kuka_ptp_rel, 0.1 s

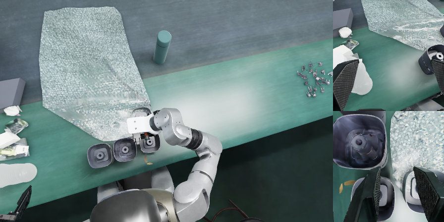R joints -46 -46 25 -33 5 70 76, 236 -56 121, 4 58 -82, 100 -9 -2, 35. L joints 35 63 100 -36 -58 85 -64, 160 279 258, 75 -32 -58, -36 -93 6, 82. Camera 144 -33 847, 18 -20 -96, -27 -95 14

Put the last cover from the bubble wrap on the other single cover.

R: PTP_REL {A1 0.13, A2 -0.59, A3 0.57, A4 8.13, A5 0.19, A6 -8.60, A7 -0.07}
R: GRIP(35.7)
